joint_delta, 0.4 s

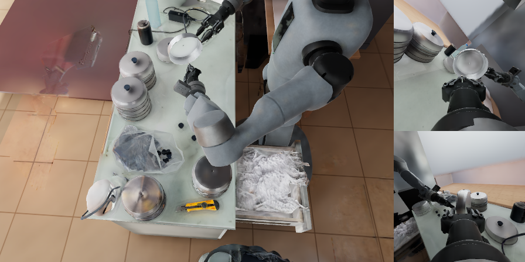R joints -114 38 56 128 51 -18 -31, 366 -192 215, 64 69 -33, 68 -71 -17, 43. L joints 156 51 -73 -105 -128 -12 22, 406 -99 146, 20 -92 -33, -55 -38 74, 5. Camera 315 693 1059, 3 -46 -89, -100 -7 0

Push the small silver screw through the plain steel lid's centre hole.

R500500500500500500500457 L514570467603389595637495
